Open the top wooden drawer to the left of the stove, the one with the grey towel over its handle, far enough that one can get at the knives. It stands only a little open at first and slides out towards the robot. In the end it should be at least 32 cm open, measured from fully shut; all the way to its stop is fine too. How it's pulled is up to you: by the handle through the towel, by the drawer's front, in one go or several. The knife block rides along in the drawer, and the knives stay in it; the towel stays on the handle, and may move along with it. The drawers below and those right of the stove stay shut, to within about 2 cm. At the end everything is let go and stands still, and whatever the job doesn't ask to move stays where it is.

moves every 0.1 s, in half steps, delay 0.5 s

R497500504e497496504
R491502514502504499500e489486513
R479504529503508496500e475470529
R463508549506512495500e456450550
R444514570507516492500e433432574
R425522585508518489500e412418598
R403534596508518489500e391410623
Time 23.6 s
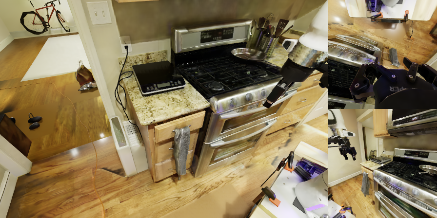C541 R598594359495599513425505434088e679524259

R387552602506518490500e372412644
R370570605504518491500e358422660
R356592600503518494500e344438672
R346612594503516496500e337460680
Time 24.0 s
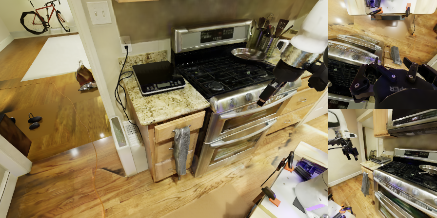C541 R593596366497599517421508439088e673519266

R338632583500516500500e334482682
R337648568498516501500e335506681
R340660552496514505500e339528675
R345666536493514508500e349548665
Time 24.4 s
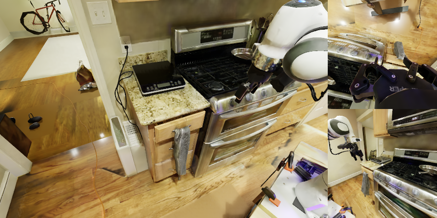C541 R577604379501598521416513447088e657509283

R358666522491512509500e363562649
R372658511491512509500e379572631
R389642504490512512500e398574612
R408620501492512511500e418570593
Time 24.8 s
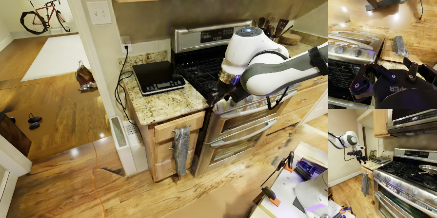C541 R556625387502598521413512453088e636507306

R428592500494510510500e438560571
R447560503497508506500e460542548
R463528508498506505500e478526527
R477506512
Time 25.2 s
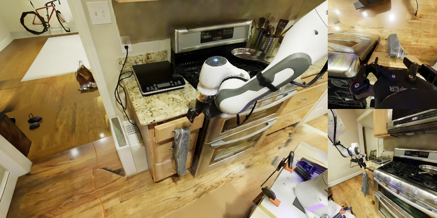C541 R538650387498599516410505457088e619514324

R483494511
R487492509
R490494507
R492494506
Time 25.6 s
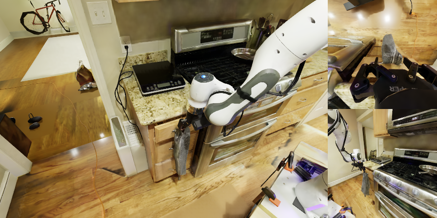C541 R531663385496599512408501460088e610521333

R494496505
R496498505
hold
hold
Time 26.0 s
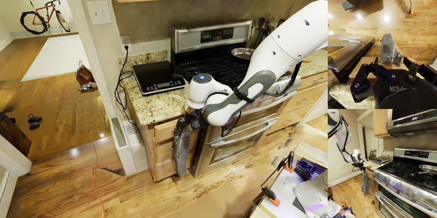C541 R530662386495599512408500461088e609522334

hold
hold
hold
hold
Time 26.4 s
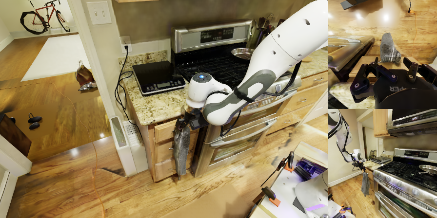C541 R529662387494599513408500461088e609522334

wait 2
R495528507
R491556514
R491558514
R491574521
R489582526
R490562523
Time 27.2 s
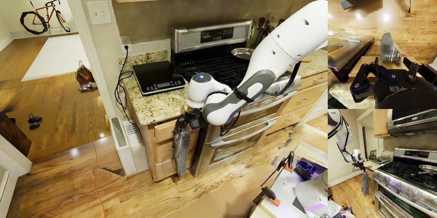C541 R529662387495599513408500461088e609523336

R489552522
R490542519
R491526514
R494514510
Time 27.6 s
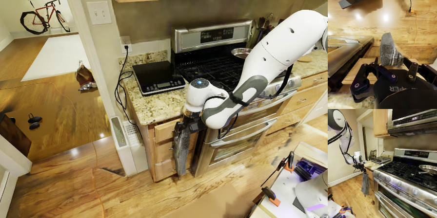C541 R528672388494599512408499461088e606528340

R496506509
R499500507
R501498506504498498460
R500498504504498498460
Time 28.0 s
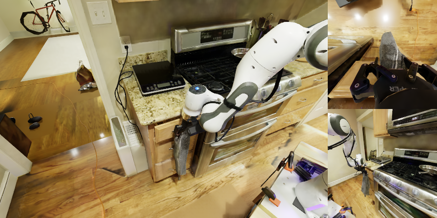C541 R527679390494599511408499461088e602533343

R501496502502498499460
R501496502502500499460
R503496501500500500460
R504496500500500500460
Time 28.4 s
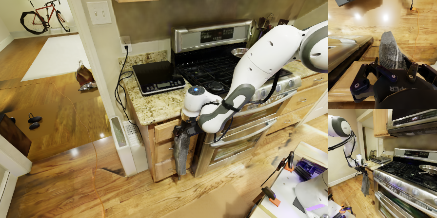C541 R526680391494599512408499461086e601534344

R511494483500500500460
R519492463500500500460
R532490436500500500460
R543488410
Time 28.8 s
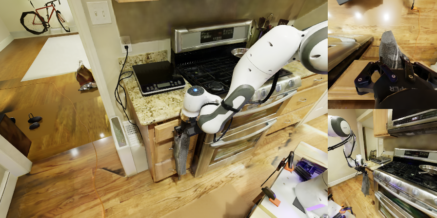C541 R526680391495599513408500461062e600534343

R548488402
R556488387
R558488379
R559488376
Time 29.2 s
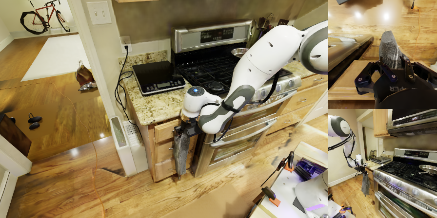C541 R526680390494599514408500461061e600533342

R561488375
R560488374
R559488376
R560488378
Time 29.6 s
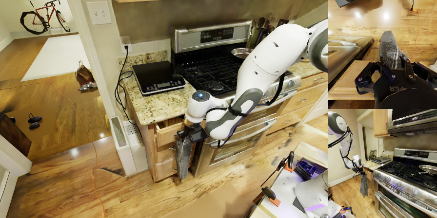C541 R530680380494599514408500461060e601530337

R558488379
R558488382
R558488382
R558488382
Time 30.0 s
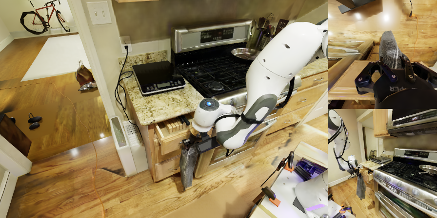C541 R536680366494599514408500461060e601525330

R558488382
R559488383
R557488384
R557488384
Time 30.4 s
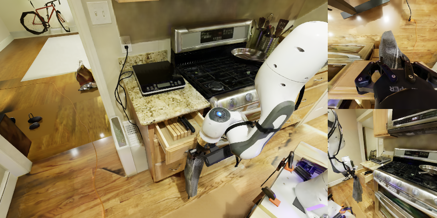C541 R542680352495599514408501461060e602522323

R556488387
R556488387
R556488387
R554488392
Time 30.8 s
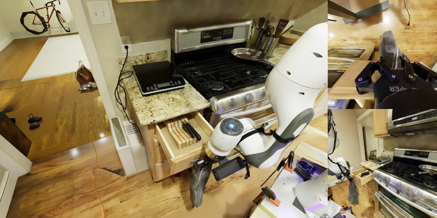C541 R548680338495599514408501461060e603519315

R553488398
R541488427
R529488453
R520488474496500500529
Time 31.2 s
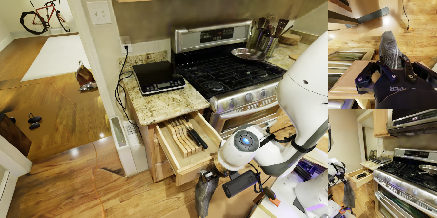C541 R554680324495599515408501461060e604517308

R515488485496500502529
R512486489496500502529
R513484491498500501521
R514456488498500501513
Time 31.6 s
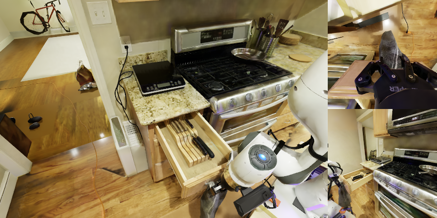C541 R559680313495599514408501460060e605516303

R515428485
R520400483
R526378484
R529402491
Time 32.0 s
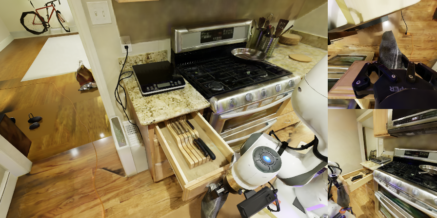C541 R560679312494599513408500460085e608515302

R532434497
R532466501
R529488503502498495500
R521498505501498493500
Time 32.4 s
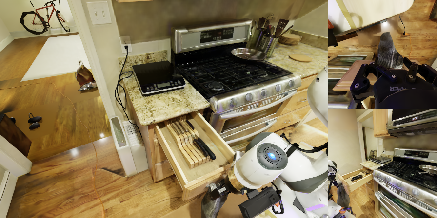C541 R558670309494599512407499462088e618510303

R516500505501498493500
R512498505
R506498503
R504496503
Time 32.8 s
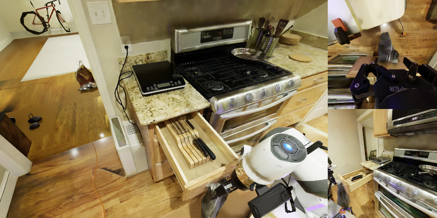C541 R560661307492599512408497462088e632506304

hold
hold
hold
hold
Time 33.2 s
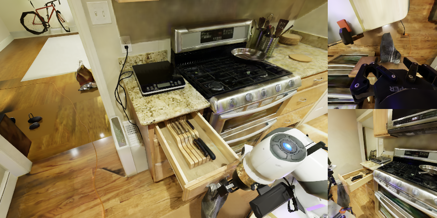C541 R562662308495599513408500461088e633506304

hold
hold
hold
hold
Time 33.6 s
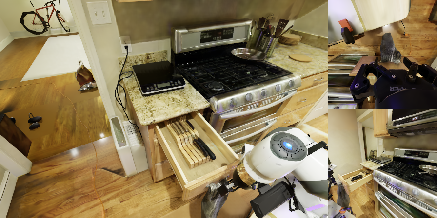C541 R562661308495599513408500461088e634506304

hold
hold
hold
hold
